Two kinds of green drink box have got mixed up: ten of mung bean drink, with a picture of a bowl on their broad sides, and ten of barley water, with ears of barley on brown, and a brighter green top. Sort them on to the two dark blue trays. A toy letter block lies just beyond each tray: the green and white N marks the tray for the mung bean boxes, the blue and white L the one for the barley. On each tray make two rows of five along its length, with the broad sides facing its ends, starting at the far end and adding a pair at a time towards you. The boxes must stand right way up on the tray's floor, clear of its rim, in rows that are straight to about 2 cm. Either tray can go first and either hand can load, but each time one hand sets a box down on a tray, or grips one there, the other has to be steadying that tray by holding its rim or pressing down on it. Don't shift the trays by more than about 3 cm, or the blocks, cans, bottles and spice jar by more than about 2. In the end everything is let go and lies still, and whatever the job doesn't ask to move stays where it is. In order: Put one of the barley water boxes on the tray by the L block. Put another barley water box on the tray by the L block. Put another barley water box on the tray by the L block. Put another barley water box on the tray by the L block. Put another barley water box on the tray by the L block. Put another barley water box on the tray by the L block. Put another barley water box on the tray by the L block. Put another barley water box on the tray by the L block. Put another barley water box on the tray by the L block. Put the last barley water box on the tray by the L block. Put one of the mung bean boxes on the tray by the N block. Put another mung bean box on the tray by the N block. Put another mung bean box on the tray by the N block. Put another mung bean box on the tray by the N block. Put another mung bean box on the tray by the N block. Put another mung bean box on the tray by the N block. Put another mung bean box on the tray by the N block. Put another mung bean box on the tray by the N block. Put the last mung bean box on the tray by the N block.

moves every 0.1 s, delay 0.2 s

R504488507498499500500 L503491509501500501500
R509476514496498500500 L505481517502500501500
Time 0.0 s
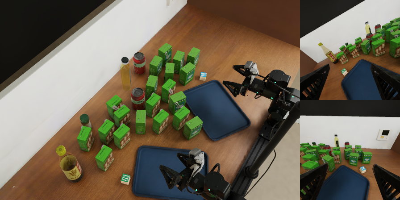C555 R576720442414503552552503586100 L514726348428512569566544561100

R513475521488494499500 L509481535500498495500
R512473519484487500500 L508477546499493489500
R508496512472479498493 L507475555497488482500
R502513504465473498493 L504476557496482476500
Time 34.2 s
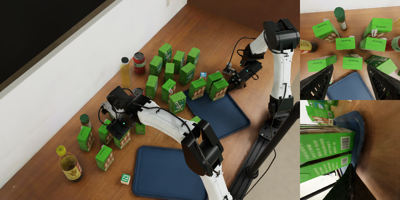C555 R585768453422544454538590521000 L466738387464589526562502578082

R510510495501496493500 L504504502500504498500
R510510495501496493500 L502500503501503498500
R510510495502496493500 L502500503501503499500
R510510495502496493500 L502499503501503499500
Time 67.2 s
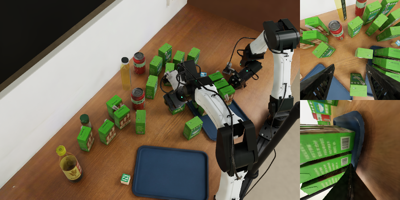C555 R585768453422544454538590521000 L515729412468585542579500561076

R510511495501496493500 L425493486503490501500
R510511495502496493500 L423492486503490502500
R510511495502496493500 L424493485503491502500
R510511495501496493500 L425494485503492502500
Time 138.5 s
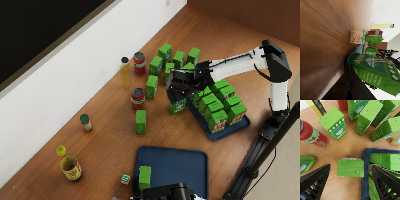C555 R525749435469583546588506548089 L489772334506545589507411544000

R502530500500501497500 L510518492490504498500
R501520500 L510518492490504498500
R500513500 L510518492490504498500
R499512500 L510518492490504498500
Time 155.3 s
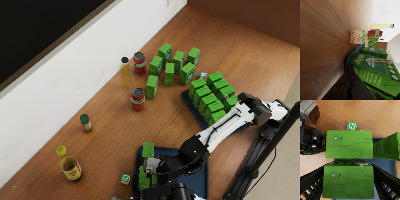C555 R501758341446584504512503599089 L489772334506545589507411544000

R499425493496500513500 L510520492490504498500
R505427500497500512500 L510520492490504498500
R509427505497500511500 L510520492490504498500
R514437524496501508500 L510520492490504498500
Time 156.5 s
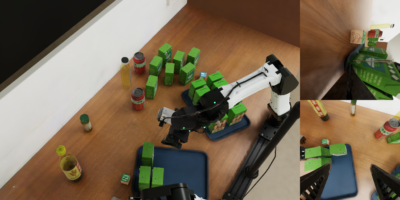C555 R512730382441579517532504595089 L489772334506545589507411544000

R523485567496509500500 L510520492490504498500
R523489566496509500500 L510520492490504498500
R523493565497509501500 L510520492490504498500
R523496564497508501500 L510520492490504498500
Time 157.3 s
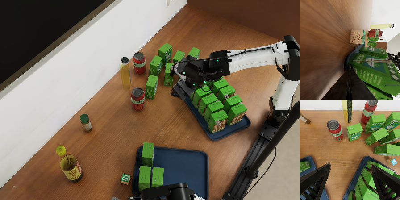C555 R526731436453581534563503578089 L489772334506545589507411544000

R521509563496504499500 L510520492490504498500
R518508562497502499500 L510519492490504498500
R515509562497501499500 L510519492490504498500
R509510549497499500500 L510519492490504498500
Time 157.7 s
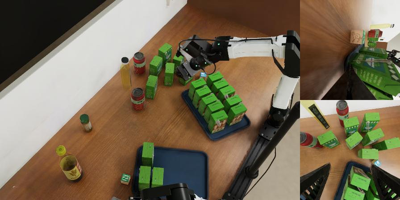C555 R534733462459582541574503568089 L489772334506545589507411544000

R503504539498497502500 L510519492490504498500
R496508518498494503500 L510519492490504498500
R493515504497493502500 L510519492490504498500
R493513495497493501500 L510519492490504498500
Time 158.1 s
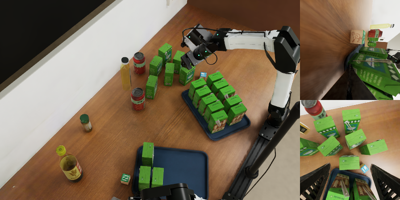C555 R540740479464584542577502563089 L489772334506545589507411544000

R498513491495494499500 L510519492490504498500
R498507492496495500500 L510519492490504498500
R497504493497496501500 L510519492490504498500
R497503493497496501500 L510519492490504498500
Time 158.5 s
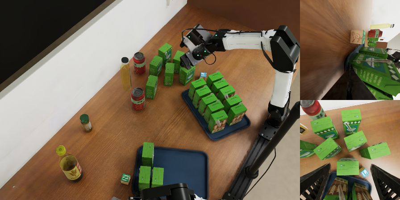C555 R539742479463584540576502565089 L489772334506545589507411544000

R497503493497496501500 L510519492490504498500
R497502494497497501500 L510519492490504498500
R499501496498498500500 L510519492490504498500
R499501498 L510519492490504498500
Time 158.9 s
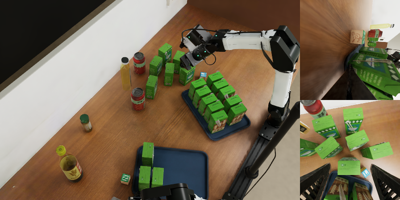C555 R539743478461584538574504567089 L489772334506545589507411544000

L510519492490504498500
L510519492490504498500
L510519492490504498500
L510519492490504498500
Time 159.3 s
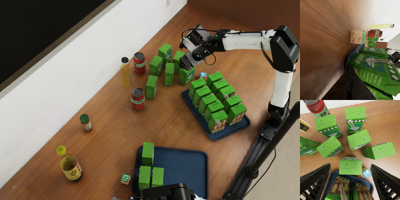C555 R538743477461584537574505567089 L489772334506545589507411544000

L510518492490504498500
L510518492490504498500
L510518492490504498500
R500498501 L510518492490504498500
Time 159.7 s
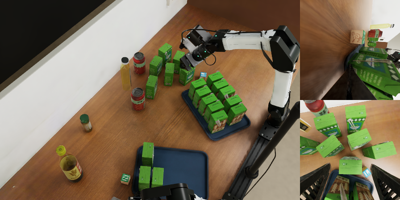C555 R539743477461585537574505567089 L489772334506545589507411544000

R500498501 L510518492490504498500
R500507500 L510518492490504498500
R501516498 L510518492490504498500
R502533498 L510518492490504498500
R504548496 L510518492490504498500
R505547496 L510518492490504498500
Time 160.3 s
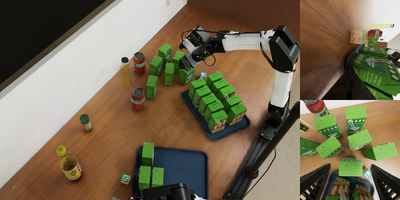C555 R538746478459583538574505568089 L489772334506545589507411544000

R506538496 L510518492490504498500
R504519498 L510518492490504498500
R502508499 L510518492490504498500
R501503499 L510518492490504498500
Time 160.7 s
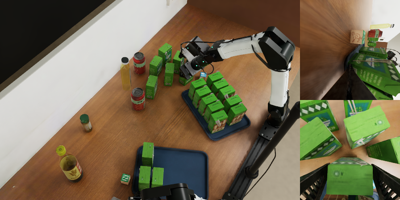C555 R539759477461585537574505567089 L489772334506545589507411544000

R501503498 L510518492490504498500
R501503498 L510518492490504498500
R502503499 L510518492490504498500
R502503499 L510518492490504498500
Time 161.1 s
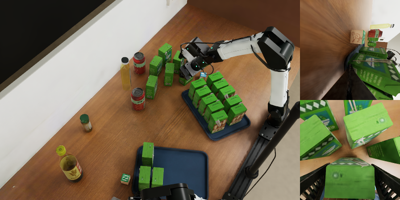C555 R539759477461584537574505567089 L489772334506545589507411544000

L510518492490504498500
L510518492490504498500
L510519492490504498500
L510519492490504498500
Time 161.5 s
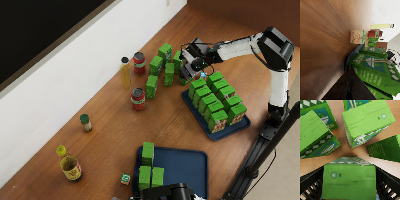C555 R539760477461585537574504567089 L489772334506545589507411544000

R500499500500500501460 L510518492490504498500
R500500500500500501460 L510518492490504498500
R498495501501500502465 L510519492490504498500
R497489503502500502477 L510519492490504498500
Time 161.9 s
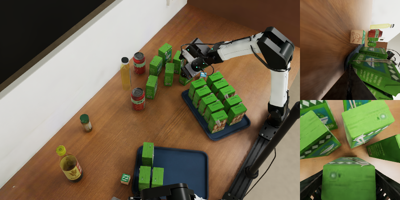C555 R539760477461584537574504567057 L489772334506545589507411544000

R494463504504500505479 L510519492490504498500
R491436504507500508480 L510519492490504498500
R488417493507498508480 L510519492490504498500
R478399486509496511490 L510519492490504498500
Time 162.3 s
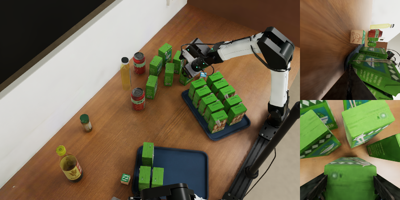C555 R542760475464587535574503567055 L489772334506545589507411544000

R462395471510492513490 L510519492490504498500
R456403460508490513490 L510519492490504498500
R449429451505488510490 L510519492490504498500
R447450447503488507490 L510519492490504498500
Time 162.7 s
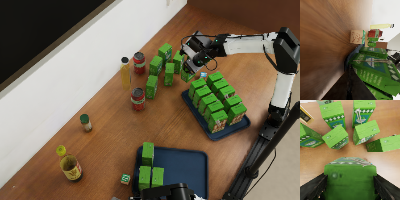C555 R536739465461585534568502573055 L489772334506545589507411544000

R448461443503487507490 L510519492490504498500
R450470440502487506490 L510519492490504498500
R460478435502486505490 L510519492490504498500
R465478432502486506490 L510519492490504498500
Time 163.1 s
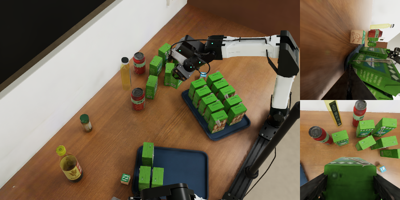C555 R521731442454585527554503584055 L489772334506545589507411544000

R476483429502486506490 L510519492490504498500
R484487427501486506490 L510519492490504498500
R488495427501486505490 L510519492490504498500
R491504427501487504490 L510519492490504498500
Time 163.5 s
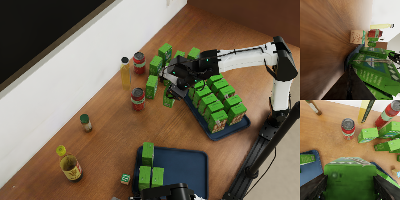C555 R514731416450585518537503593055 L489772334506545589507411544000

R491512428501488503490 L510519492490504498500
R488516429500489503490 L510519492490504498500
R482519432500491503490 L510519492490504498500
R478521436500493504490 L510519492490504498500
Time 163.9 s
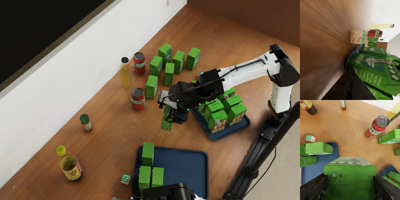C555 R512736389445583508520504598055 L489772334506545589507411544000

R474516448499496505490 L510519492490504498500
R471505458499499507490 L510519492490504498500
R473495472498501508490 L510519492490504498500
R474490480497501509490 L510519492490504498500
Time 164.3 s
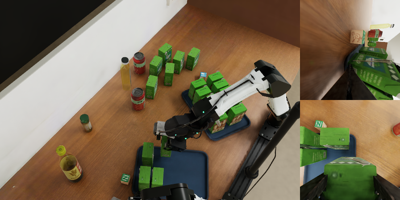C555 R510752370449586504511502599055 L489772334506545589507411544000

R480493490498501507490 L510519492490504498500
R485498497499501505490 L510519492490504498500
R486496497499501505490 L510519492490504498500
R486494497499501505490 L510519492490504498500
